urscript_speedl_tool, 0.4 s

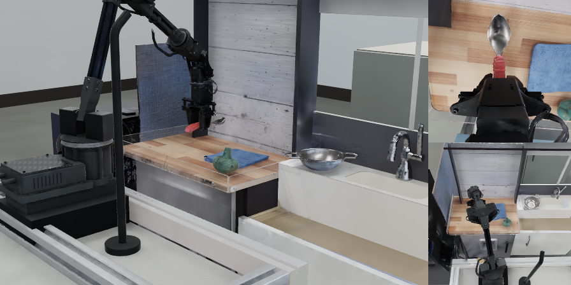R -36 320 1370, 1 100 1, 76 0 -65, 22. Camera 387, 0 26 97, 100 0 0

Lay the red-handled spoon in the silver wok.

speedl(in_tool([-0.034, 0.073, -0.019, -0.02, 0.10, 0.21]), a=5)
rq_move(255)
